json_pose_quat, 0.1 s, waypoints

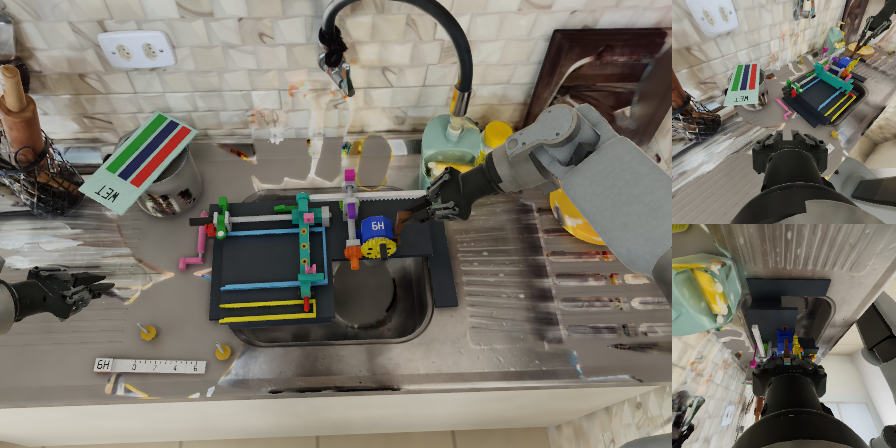R 566 -201 165, -1 71 -70, -100 -2 0, 14. L 467 303 161, 49 -39 -78, -63 -78 0, 21. Camera 126 -62 952, 48 -2 -88, -4 -100 0
{"right": {"position": [0.566, -0.201, 0.165], "rotation": [0.269, -0.659, 0.647, 0.275], "gripper": 0.014}, "left": {"position": [0.467, 0.303, 0.161], "rotation": [0.109, 0.889, -0.316, 0.313], "gripper": 0.021}}

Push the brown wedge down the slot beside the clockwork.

{"right": {"position": [0.567, -0.200, 0.159], "rotation": [0.267, -0.656, 0.648, 0.280], "gripper": 0.000}, "left": {"position": [0.467, 0.304, 0.161], "rotation": [0.108, 0.890, -0.316, 0.311]}}
